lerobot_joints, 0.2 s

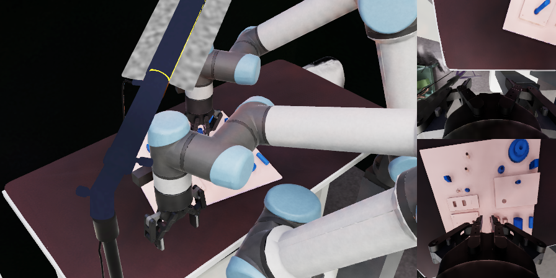R joints -150 -70 106 -126 -90 52, 421 150 105, 0 0 -100, -37 -93 0, 23. L joints -161 -129 146 -106 -91 19, 149 442 151, -1 -1 -100, 0 -100 1, 85. Camera -401 825 925, 60 -52 -61, -66 -76 -1
{"right_j1.pos": -150.0, "right_j2.pos": -69.5, "right_j3.pos": 105.5, "right_j4.pos": -125.6, "right_j5.pos": -90.0, "right_j6.pos": 51.6, "right_grip.pos": 27, "left_j1.pos": -161.0, "left_j2.pos": -129.3, "left_j3.pos": 146.0, "left_j4.pos": -105.9, "left_j5.pos": -90.5, "left_j6.pos": 18.9, "left_grip.pos": 100}

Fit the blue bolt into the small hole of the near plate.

{"right_j1.pos": -160.3, "right_j2.pos": -72.3, "right_j3.pos": 109.9, "right_j4.pos": -127.2, "right_j5.pos": -90.1, "right_j6.pos": 36.8, "right_grip.pos": 27, "left_j1.pos": -161.0, "left_j2.pos": -129.3, "left_j3.pos": 146.0, "left_j4.pos": -105.9, "left_j5.pos": -90.5, "left_j6.pos": 18.9, "left_grip.pos": 100}
